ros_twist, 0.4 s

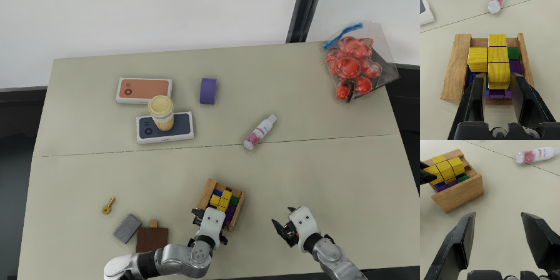R 279 -173 119, 68 52 -51, 60 -80 -1, 49. L 292 -11 89, 80 -29 -52, -35 -94 -1, 23. Camera 48 -8 1058, 43 3 -90, 3 -100 -2

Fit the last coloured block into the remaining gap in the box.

right_twist: {linear: {x: 0.000, y: 0.000, z: 0.000}, angular: {x: 0.00, y: 0.00, z: 0.00}}
right_gripper: {position: 0.050}
left_twist: {linear: {x: 0.003, y: -0.001, z: -0.017}, angular: {x: 0.00, y: 0.00, z: 0.00}}
left_gripper: {position: 0.010}
